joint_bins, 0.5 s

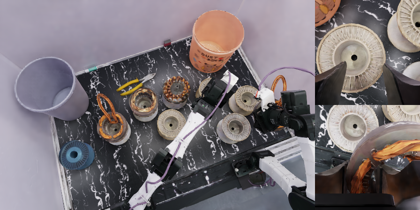R joints -12 57 71 -82 -14 -25, 165 -314 228, 41 14 -90, 28 -96 -2, 35. L joints -56 146 141 -32 5 3, 360 -244 140, 39 -71 -58, -88 -48 1, 61. Camera 122 145 1045, 29 -11 -95, -33 -94 0

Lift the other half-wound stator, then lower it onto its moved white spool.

134 127 123 131 128 129 0 129 98 109 107 93 102 177
